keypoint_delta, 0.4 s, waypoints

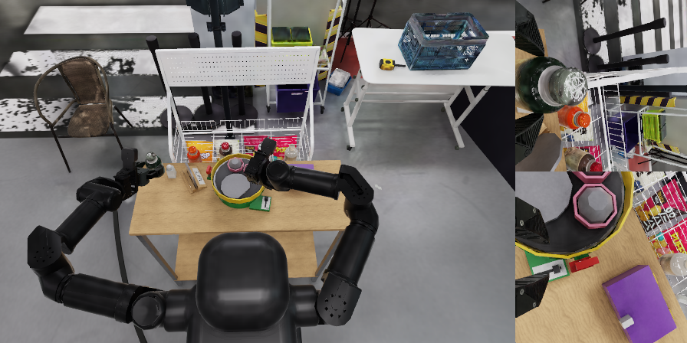R 29 1111 660, 11 95 28, 91 2 -42, 35. L -434 1108 756, 13 59 80, 99 0 -16, 67. Camera 1361, 1 84 55, 100 -1 0

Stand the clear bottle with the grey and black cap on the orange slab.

R548473532454498483471507509 L629427435491497503516497501
